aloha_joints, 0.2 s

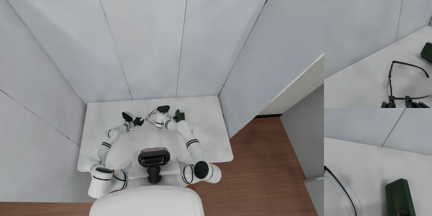R joints 83 113 -162 -36 55 67 71, 496 -173 89, 46 -39 -80, -12 -92 38, 0. L joints -24 -106 104 75 123 41 -150, 483 100 118, 57 -50 -66, -66 -75 0, 25. Camera -107 -34 1363, 48 -3 -88, -7 -100 -1
[-0.427, -1.853, 1.818, 1.300, 2.151, 0.714, -2.626, 0.43, 1.442, 1.977, -2.828, -0.623, 0.953, 1.161, 1.244, 0.00]

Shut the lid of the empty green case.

[-0.427, -1.853, 1.818, 1.300, 2.151, 0.714, -2.626, 0.43, 1.445, 2.097, -2.855, -0.525, 0.823, 1.170, 1.247, 0.00]
